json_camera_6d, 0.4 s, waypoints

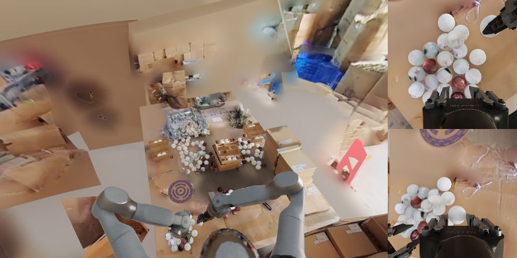R 40 589 1160, -36 68 64, 90 6 44, 36. L -61 666 1109, 2 70 71, 92 25 -28, 41. Camera 1310, -2 -71 -71
{"right": {"position": [0.040, 0.589, 1.160], "rotation": [-0.261, -0.733, 0.628, 0.896, 0.057, 0.440], "gripper": 0.036}, "left": {"position": [-0.061, 0.666, 1.109], "rotation": [0.380, -0.664, 0.644, 0.925, 0.254, -0.283], "gripper": 0.041}}

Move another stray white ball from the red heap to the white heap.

{"right": {"position": [0.038, 0.598, 1.163], "rotation": [-0.258, -0.730, 0.632, 0.894, 0.068, 0.444], "gripper": 0.025}, "left": {"position": [-0.060, 0.666, 1.108], "rotation": [0.381, -0.664, 0.644, 0.924, 0.256, -0.284], "gripper": 0.041}}
